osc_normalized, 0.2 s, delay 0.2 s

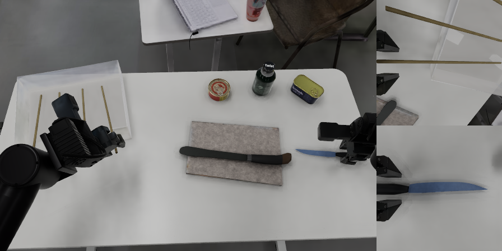R 490 -496 27, 7 -9 -99, 98 -17 9, 37. L 479 189 137, 34 -18 -92, 42 -85 32, 35. Camera 145 -1 873, 47 -2 -88, -2 -100 0

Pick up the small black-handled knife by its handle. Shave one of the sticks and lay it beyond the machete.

[0.004, -0.001, -0.020, 0.000, 0.000, 0.000, 0.40, 0.008, -0.002, -0.014, 0.000, 0.000, 0.000, 0.44]
